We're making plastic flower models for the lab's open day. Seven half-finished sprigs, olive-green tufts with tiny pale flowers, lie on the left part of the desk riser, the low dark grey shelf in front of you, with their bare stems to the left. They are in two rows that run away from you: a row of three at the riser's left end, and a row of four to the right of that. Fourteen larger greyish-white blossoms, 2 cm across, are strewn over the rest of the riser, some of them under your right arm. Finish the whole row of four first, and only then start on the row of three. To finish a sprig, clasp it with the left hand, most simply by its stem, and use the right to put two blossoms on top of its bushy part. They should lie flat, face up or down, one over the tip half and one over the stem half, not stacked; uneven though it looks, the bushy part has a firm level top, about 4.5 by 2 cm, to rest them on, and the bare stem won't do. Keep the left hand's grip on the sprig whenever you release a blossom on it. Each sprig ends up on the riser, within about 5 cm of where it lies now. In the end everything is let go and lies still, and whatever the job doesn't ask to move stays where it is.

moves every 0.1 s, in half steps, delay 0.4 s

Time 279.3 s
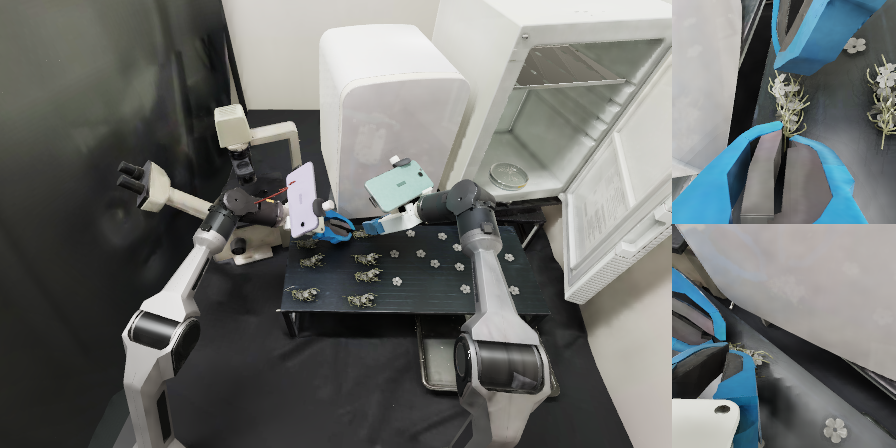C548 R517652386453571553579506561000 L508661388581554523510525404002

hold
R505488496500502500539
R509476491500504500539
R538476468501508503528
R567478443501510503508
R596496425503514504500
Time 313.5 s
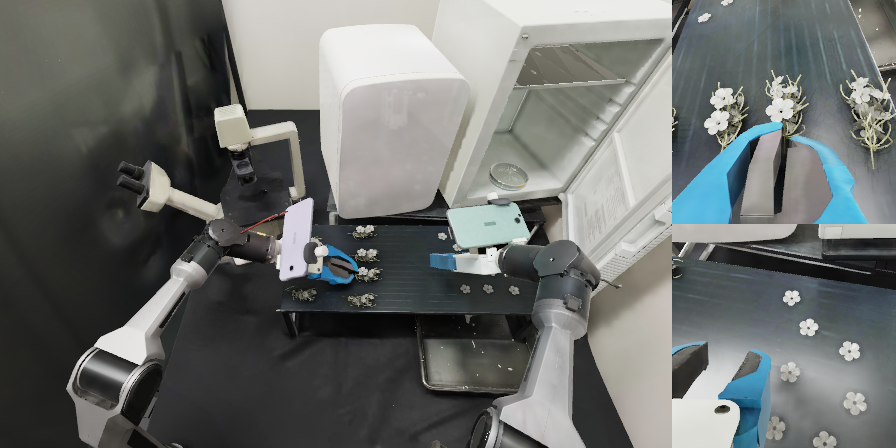C548 R564654362482573565598508518038 L509661357584554509494525403002

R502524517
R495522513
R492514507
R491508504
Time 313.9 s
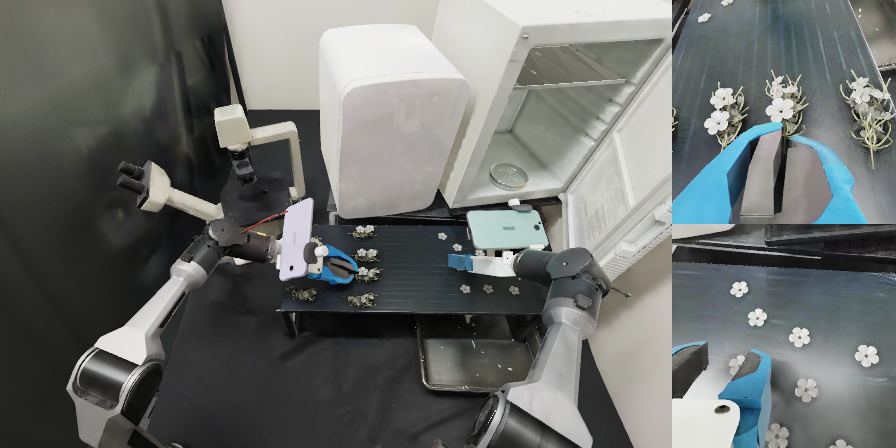C548 R572659365487573567599508511038 L509661357584554509494525403002

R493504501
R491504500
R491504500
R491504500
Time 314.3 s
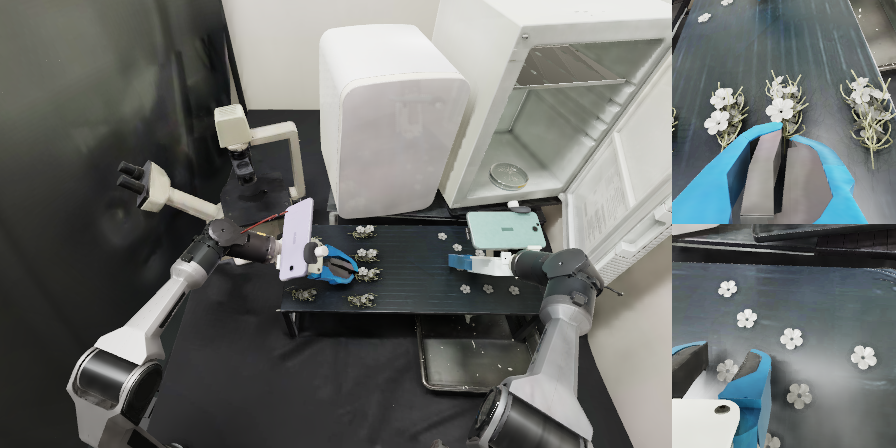C548 R573661366488574567599508510038 L509661357584554509494525403002

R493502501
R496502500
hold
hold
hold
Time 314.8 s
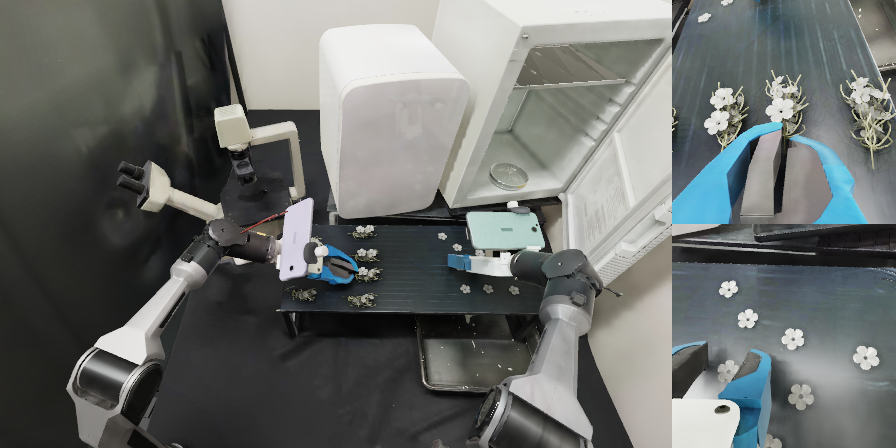C548 R572661367487573567599509510038 L509661357584554509494525403002

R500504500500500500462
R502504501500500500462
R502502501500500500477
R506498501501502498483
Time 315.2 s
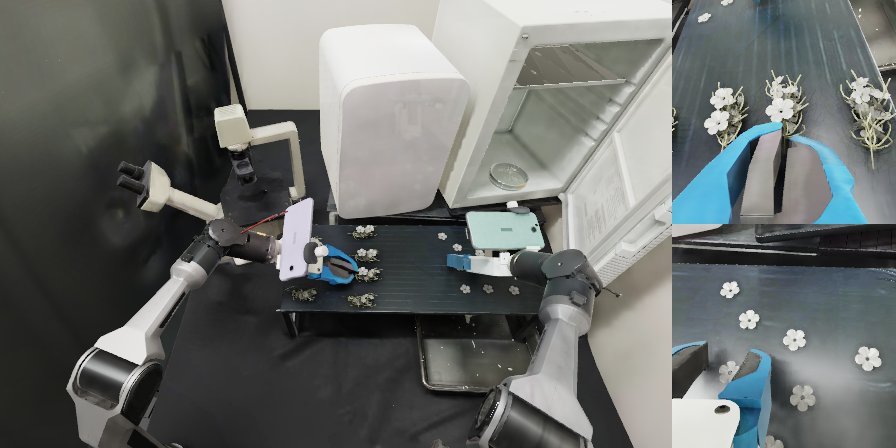C548 R572661367487573567599509510038 L509661357584554509494525403002

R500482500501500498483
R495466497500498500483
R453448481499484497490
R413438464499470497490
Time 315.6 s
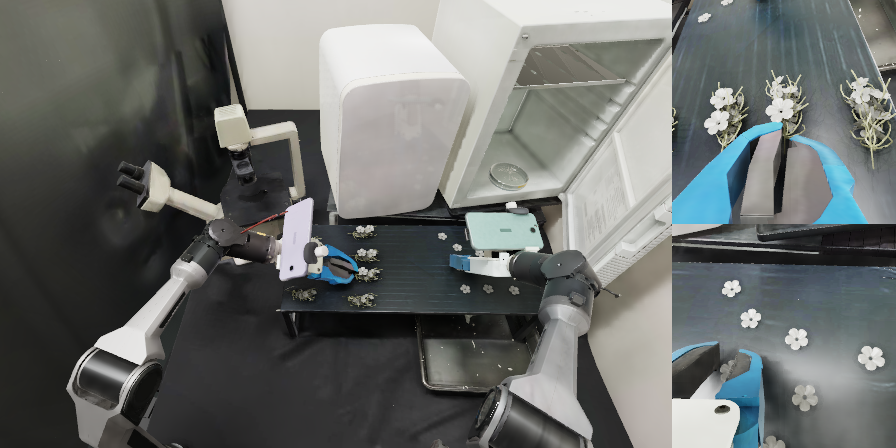C548 R572662367486573567599510510017 L509661357584554509494525403002

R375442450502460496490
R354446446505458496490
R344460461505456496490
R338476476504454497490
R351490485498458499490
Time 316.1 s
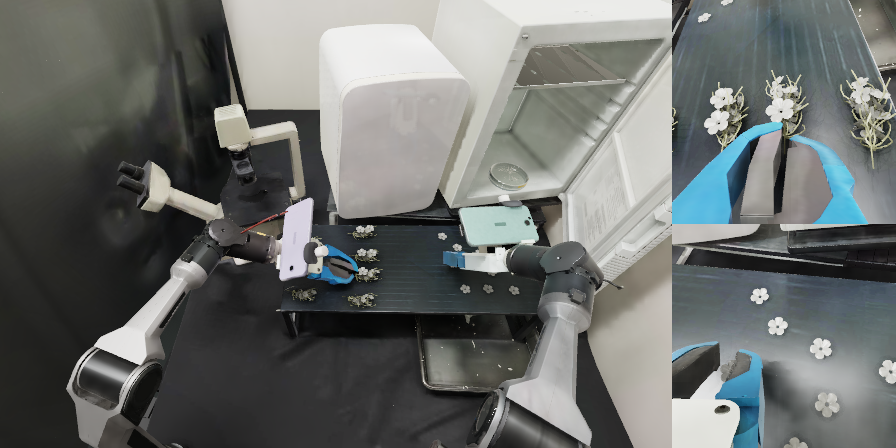C548 R561655364478573564597510522017 L509661357584554509494525403002

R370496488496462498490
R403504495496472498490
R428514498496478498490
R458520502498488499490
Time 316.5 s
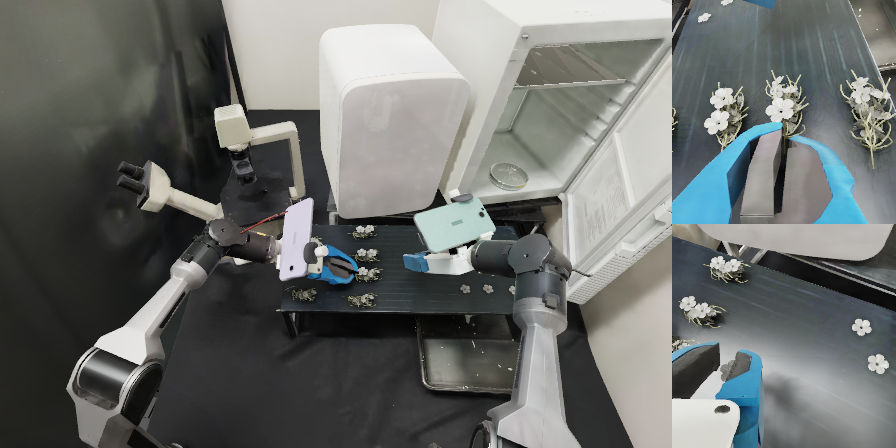C548 R534650359462572558588508547017 L509661357584554509494525403002

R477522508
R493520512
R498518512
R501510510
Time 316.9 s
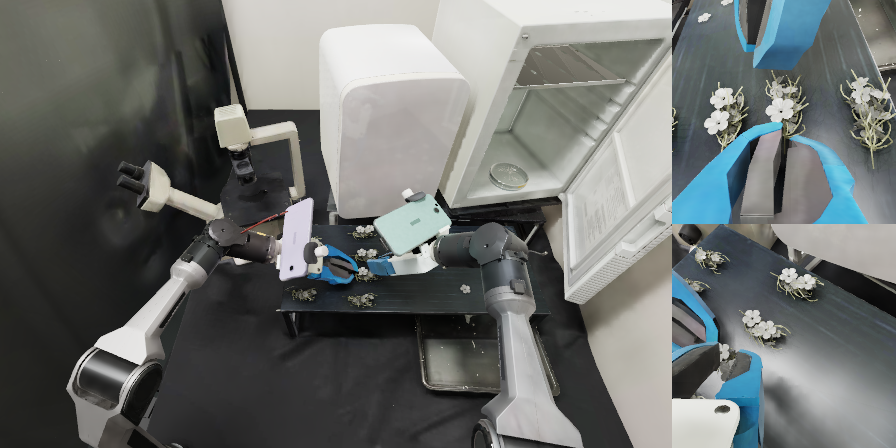C548 R518652358454573550579509560017 L509661357584554509494525403002

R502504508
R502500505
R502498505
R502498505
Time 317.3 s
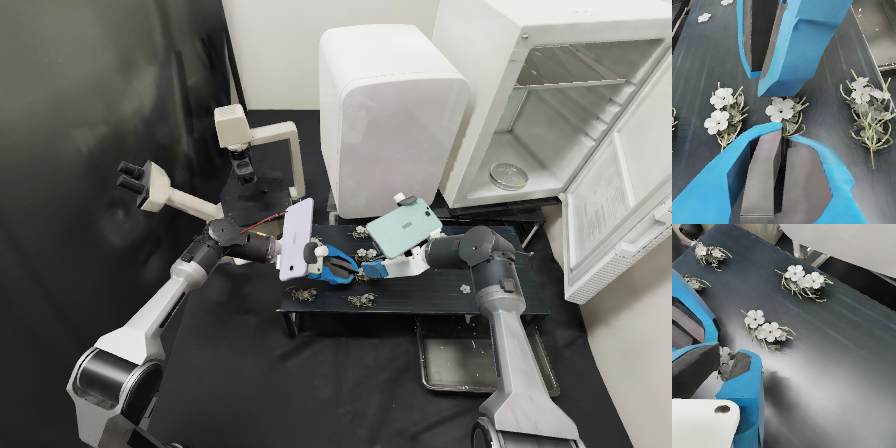C548 R517655359454574550579509560017 L509661357584554509494525403002

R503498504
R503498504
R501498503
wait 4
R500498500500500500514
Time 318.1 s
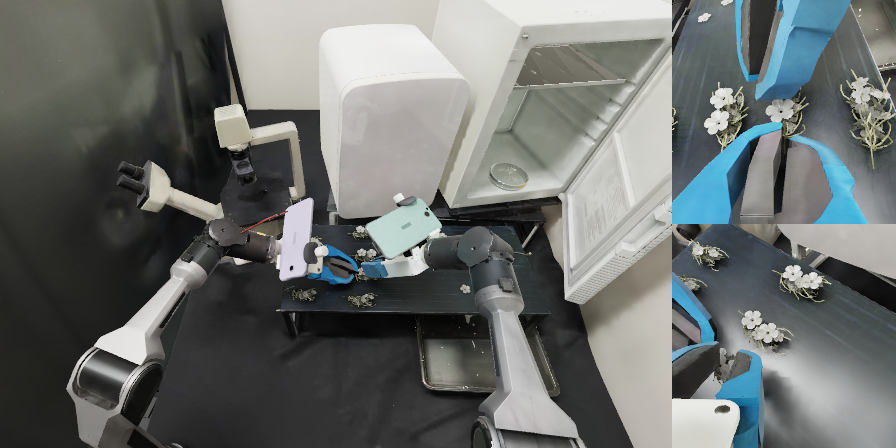C548 R517656359454573550580508560017 L509661357584554509494525403002

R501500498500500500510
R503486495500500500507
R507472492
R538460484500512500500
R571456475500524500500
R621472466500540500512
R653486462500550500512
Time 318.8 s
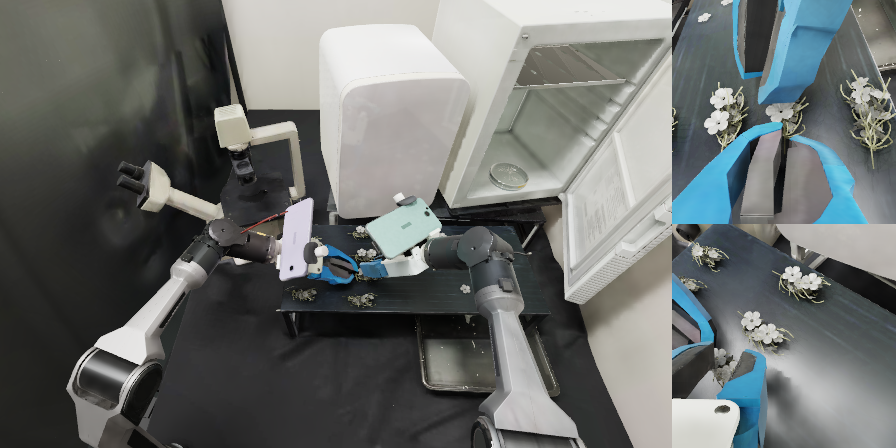C548 R517654360454573551579508560027 L509661357584554509494525403002

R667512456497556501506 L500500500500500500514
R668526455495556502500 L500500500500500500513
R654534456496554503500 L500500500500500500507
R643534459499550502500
